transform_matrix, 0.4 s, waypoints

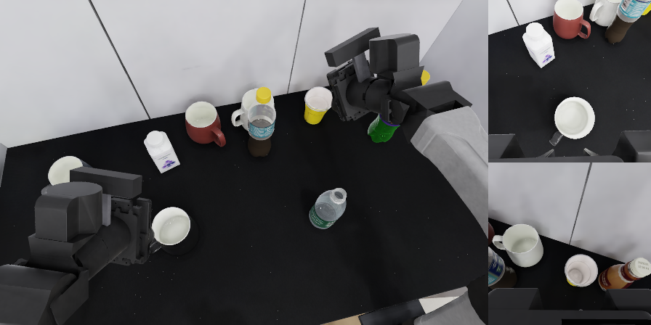R 479 -307 193, 73 8 -67, 22 -97 13, 19. L 319 145 193, 52 -31 -80, -45 -89 6, 35. Camera 152 1 749, 41 -12 -90, -28 -96 0
right matrix: 0.641 0.220 0.735 0.479 0.244 -0.967 0.077 -0.307 0.727 0.130 -0.674 0.193; gripper: 0.019
left matrix: 0.726 -0.452 0.518 0.319 -0.331 -0.890 -0.314 0.145 0.603 0.056 -0.795 0.193; gripper: 0.035

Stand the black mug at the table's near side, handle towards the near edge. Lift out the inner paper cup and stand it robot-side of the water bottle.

right matrix: 0.635 0.281 0.720 0.505 0.305 -0.947 0.102 -0.309 0.710 0.155 -0.687 0.170; gripper: 0.020
left matrix: 0.733 -0.547 0.405 0.309 -0.428 -0.833 -0.350 0.118 0.529 0.084 -0.845 0.173
